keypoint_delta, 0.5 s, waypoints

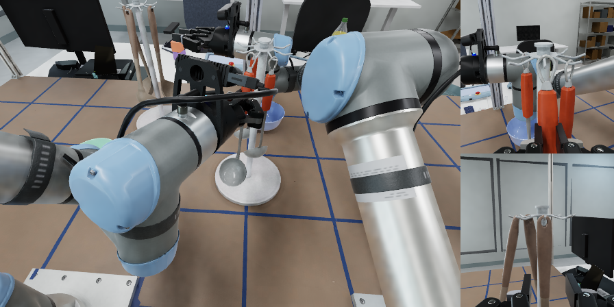R -145 250 731, -95 -2 30, 30 0 95, 36. L 30 243 391, 43 22 87, 90 0 -44, 14. Camera 598, 1 71 70, 100 -2 0

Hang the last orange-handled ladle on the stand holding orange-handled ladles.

R500500500501499504499499496 L513527524488474511514473498
